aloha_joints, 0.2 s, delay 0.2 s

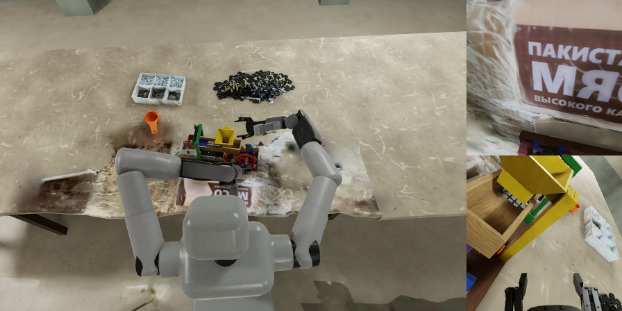R joints 82 31 -103 -40 55 -45 55, 598 -73 87, 17 91 -39, 78 12 62, 63. L joints -112 14 118 -110 13 9 -47, 400 -89 45, 45 -31 -83, 17 95 -27, 16. Camera -122 -22 1145, 48 -1 -88, -5 -100 -1
[-1.958, 0.241, 2.057, -1.925, 0.229, 0.157, -0.821, 0.23, 1.435, 0.541, -1.801, -0.700, 0.958, -0.794, 0.964, 0.90]

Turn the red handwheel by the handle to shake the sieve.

[-1.968, 0.263, 2.062, -1.937, 0.232, 0.146, -0.818, 0.12, 1.435, 0.541, -1.801, -0.700, 0.958, -0.794, 0.964, 0.90]
